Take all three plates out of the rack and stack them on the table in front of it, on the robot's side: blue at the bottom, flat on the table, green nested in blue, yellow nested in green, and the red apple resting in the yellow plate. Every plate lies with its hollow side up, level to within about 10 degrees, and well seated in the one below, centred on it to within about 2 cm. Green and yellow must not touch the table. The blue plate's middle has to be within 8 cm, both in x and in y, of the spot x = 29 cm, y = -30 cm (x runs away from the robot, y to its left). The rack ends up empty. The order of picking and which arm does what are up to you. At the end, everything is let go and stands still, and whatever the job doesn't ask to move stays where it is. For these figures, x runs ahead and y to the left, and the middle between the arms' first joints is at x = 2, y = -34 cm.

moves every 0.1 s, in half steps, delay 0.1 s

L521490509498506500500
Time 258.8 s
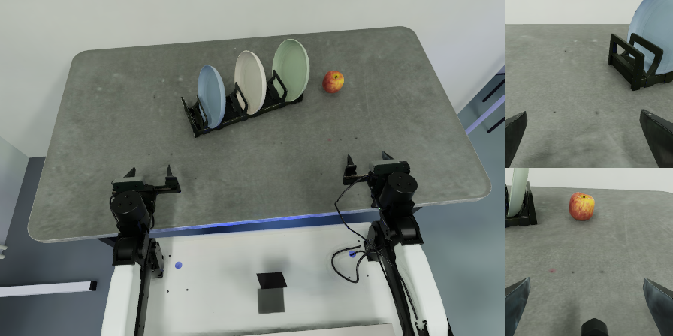C562 R577683357492530595600500509094 L426682350495529596600500505093

L543480519496510502500
L554468529496512502493
L554464533496510502493
L546468529498510502500
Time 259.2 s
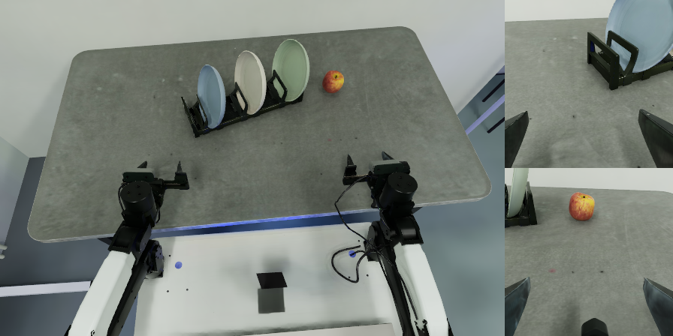C562 R577683357492530595600500509094 L436679354504534594600501496089

L548472531498510502479
L554474535496512502479
L556474538496512502489
L556476540496514502481
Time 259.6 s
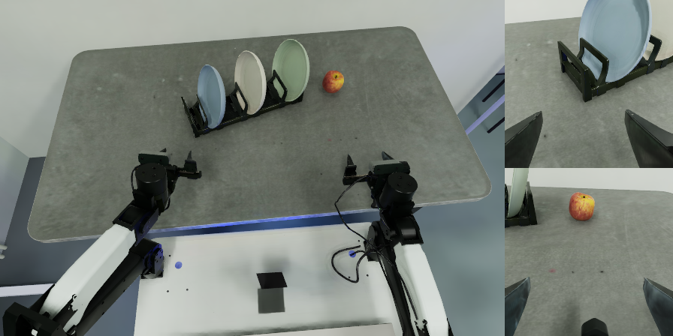C562 R577683357492530595600500509094 L447674360512538592599503486067

L557480542494514502481
L558480540494514502490
L557484542494516502500
L557490544494516502500
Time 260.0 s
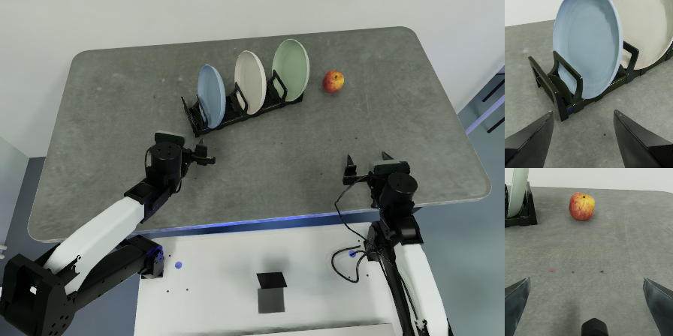C562 R577683357492530595600500509094 L459670369520543588597504477049

L553492541494516502500
L534494526496510502500
L527498522496510502500
L525502522496508502500
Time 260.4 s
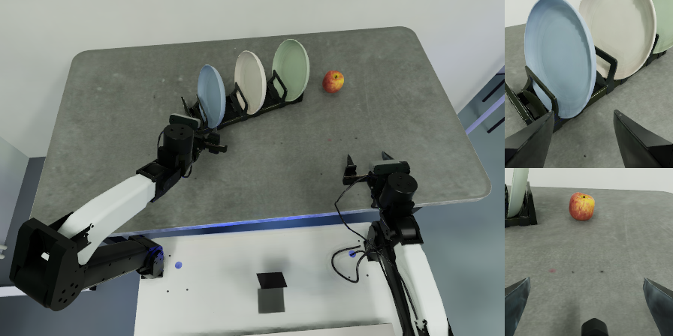C562 R577683357492530595600500509094 L466668375526546585595503470049

L527502520496510502500
L523502517496508502500
L517502513496506502500
L513504509496504502500
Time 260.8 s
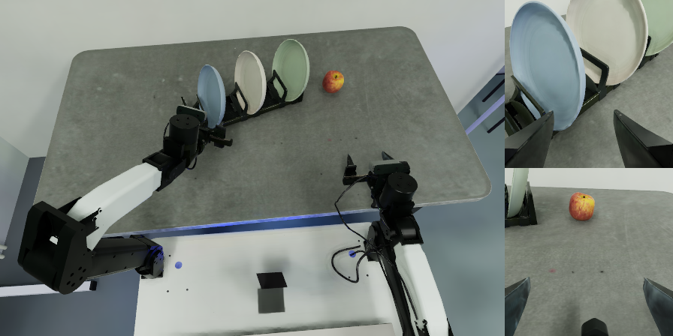C562 R577683357492530595600500509094 L471668379529547583594503465049

L511504509
L511506509498504504500
L511506509498504504500
L511504509496506502500
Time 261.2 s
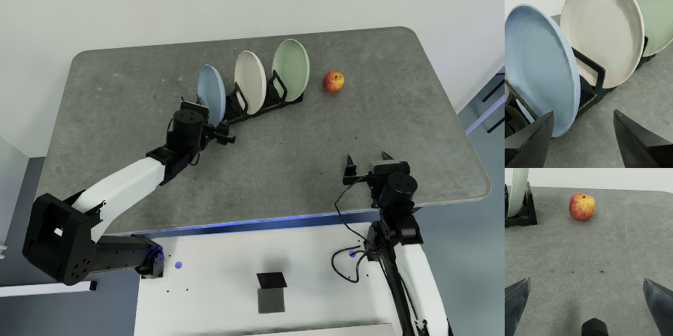C562 R577683357492530595600500509094 L473668381530548582593503464049

L508504506
L504506502
L500508500
L500506500
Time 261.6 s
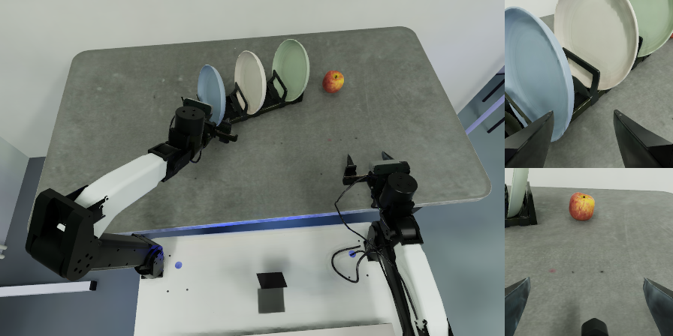C562 R577683357492530595600500509094 L474668382532549581592503462049

L500506500
L500504500
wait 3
L501510516500504496495
L500520532499510492495
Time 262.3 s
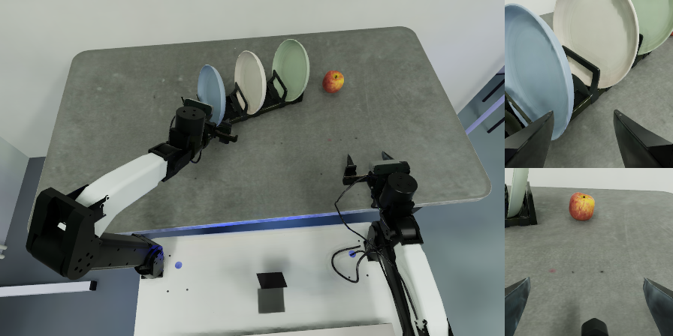C562 R577683357492530595600500509094 L474669382532550580592503461048

L503520540499512492490
L508510537501512492493
L508506529502510492500
L505506522502508494500
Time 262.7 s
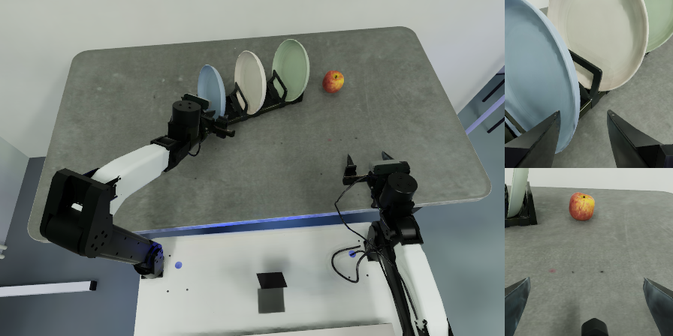C562 R577683357492530595600500509094 L474673389540550577589497455038

L503502512502504496500
L503500510502504498492
L505502512502502498492
L503506514500502498495
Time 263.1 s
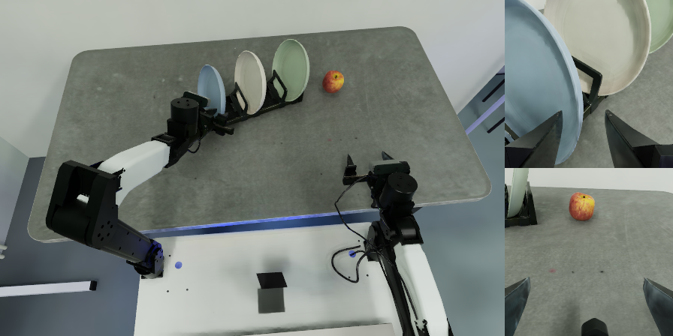C562 R577683357492530595600500509094 L475675392543549576588496453031

L503504514500502498500
L503502512
L503502508
L503502508
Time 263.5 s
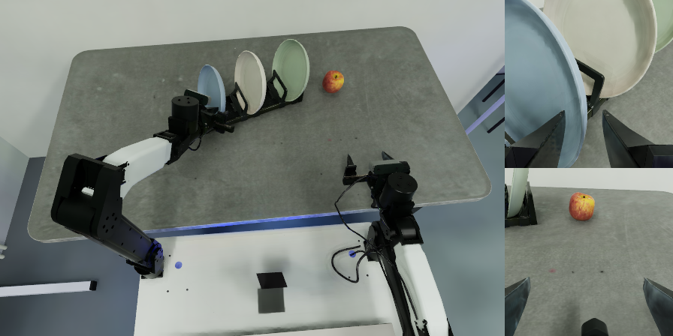C562 R577683357492530595600500509094 L475676393543549575588495453030

L502500506502502498470
L502498502502502498470
L502498500502500498484
L500498502502500500495
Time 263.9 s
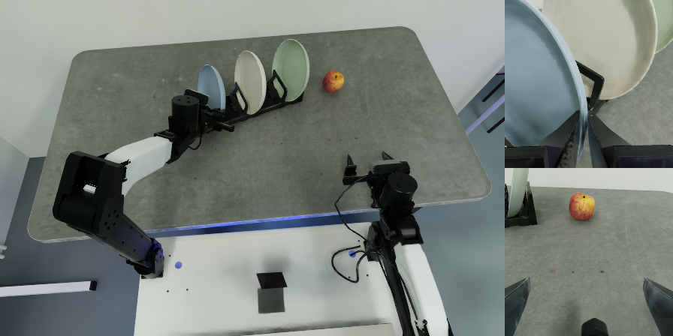C562 R577683357492530595600500509094 L475676394544549575587495452006

L500498502500500500495
L500498502500500500495
hold
hold
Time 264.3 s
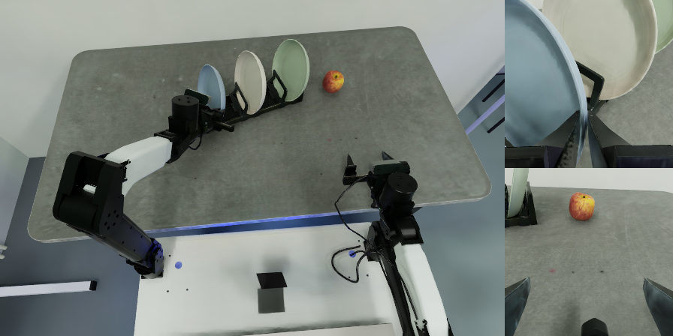C562 R577683357492530595600500509094 L475676394544549575587495452006

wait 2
L506486496
L513472491
L521452479
L530438468
L539434450
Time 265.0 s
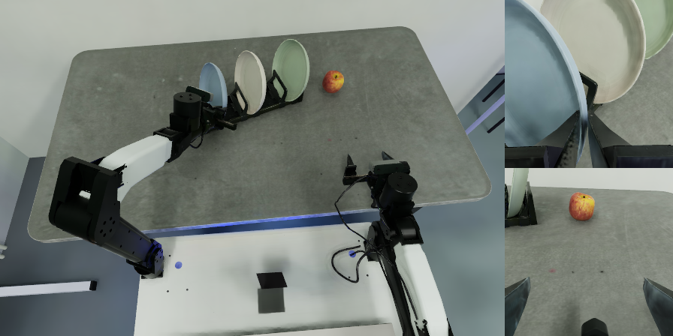C562 R577683357492530595600500509094 L478670392544549575588495452006

L544436437
L536454430500500504495
L526468432501502508495
L515482447501502510495
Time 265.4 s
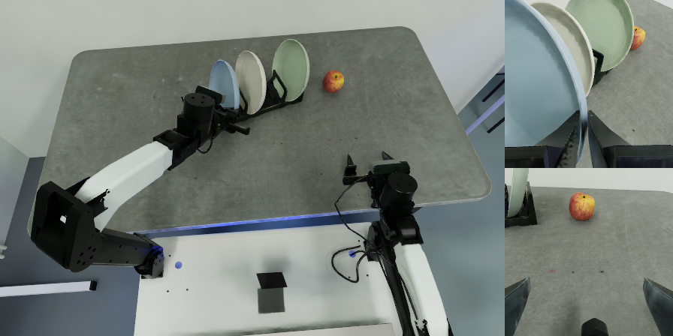C562 R577683357492530595600500509094 L487659380546549574586496449006

L510496444501508516495
L506506434502514524495
L501506454503510518495
L499512456505514522495
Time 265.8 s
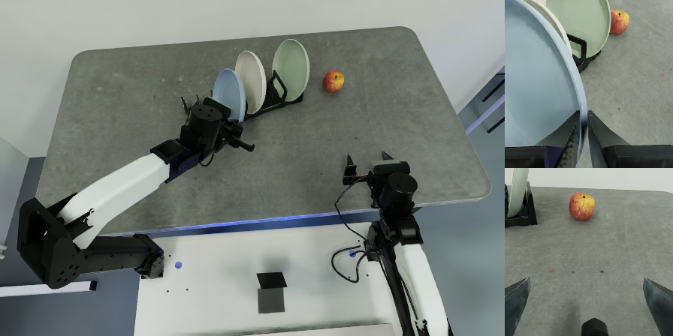C562 R577683357492530595600500509094 L490659369546553571582505443006

L497518446506518528495
L498524434508524535495
L494526439508524535495
L491530445508524537495
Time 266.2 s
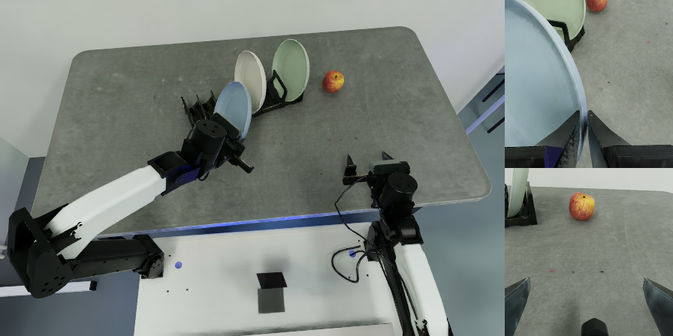C562 R577683357492530595600500509094 L490664356545560566570523432006

L491532449508524537495
L489534455508524535495
L487534459508524535495
L488534463508524535495
